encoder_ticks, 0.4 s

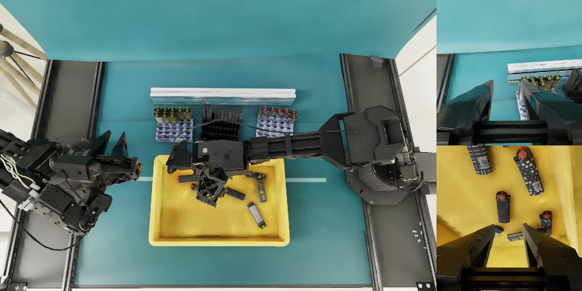R joints 2 38 -23 9 91 23, -46 -6 73, -14 -28 -95, 92 -39 -2, 31. L joints -41 -10 48 58 106 -138, 43 258 215, 96 -13 -23, -12 -99 3, 31. Camera -158 24 806, 29 -1 -96, 0 -100 1
2071,2481,1787,2155,3087,2312,31,1587,1930,2599,2708,3256,474,31

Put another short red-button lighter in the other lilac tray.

2088,2492,1761,2140,3092,2327,32,1587,1930,2599,2708,3256,474,32
